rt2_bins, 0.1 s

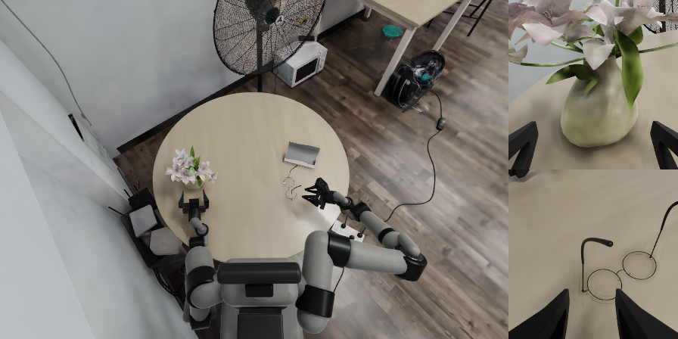R 406 -210 100, 35 83 -43, 91 -41 -5, 36. L 433 310 63, 99 14 3, 14 -97 -21, 89. Camera -82 -3 1201, 49 2 -87, 0 -100 -2

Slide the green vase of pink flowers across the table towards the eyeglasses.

0 128 126 130 128 128 128 149 134 129 129 129 127 129 1
